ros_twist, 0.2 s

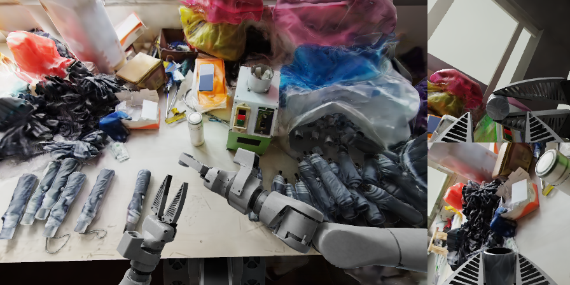R 480 84 261, 58 72 -38, 9 -52 -85, 34. L 415 120 235, 87 -37 32, -48 -77 42, 59. Camera 242 16 798, 48 -2 -88, -2 -100 1

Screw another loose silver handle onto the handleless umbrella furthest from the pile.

right_twist: {linear: {x: 0.000, y: 0.000, z: 0.000}, angular: {x: 0.00, y: 0.00, z: 0.00}}
right_gripper: {position: 0.000}
left_twist: {linear: {x: 0.114, y: -0.038, z: 0.036}, angular: {x: 0.00, y: 0.00, z: -0.04}}
left_gripper: {position: 0.060}
